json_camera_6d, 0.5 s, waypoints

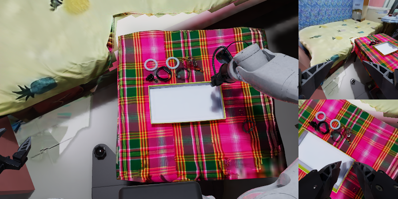R 256 -79 1116, -18 7 98, 82 -54 19, 35. L -401 110 912, 27 -59 76, 95 29 -11, 79. Camera 1169, 0 -27 -96
{"right": {"position": [0.256, -0.079, 1.116], "rotation": [-0.543, -0.839, -0.043, 0.820, -0.541, 0.188], "gripper": 0.035}, "left": {"position": [-0.401, 0.110, 0.912], "rotation": [0.154, -0.750, -0.643, 0.950, 0.292, -0.113], "gripper": 0.079}}

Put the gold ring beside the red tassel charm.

{"right": {"position": [0.338, 0.006, 1.158], "rotation": [-0.047, -0.981, 0.187, 0.998, -0.038, 0.051], "gripper": 0.035}, "left": {"position": [-0.401, 0.110, 0.912], "rotation": [0.154, -0.750, -0.643, 0.950, 0.292, -0.113], "gripper": 0.079}}
